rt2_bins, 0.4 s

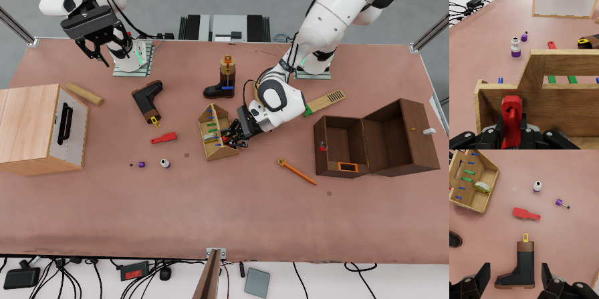R 350 -331 416, 18 10 -98, 53 -85 1, 68. L 514 38 122, 20 -76 -62, -97 -25 0, 22. Camera 836 32 936, -32 -1 -95, -2 100 0

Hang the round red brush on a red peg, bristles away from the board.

0 128 128 128 128 128 128 58 129 128 128 128 128 128 152
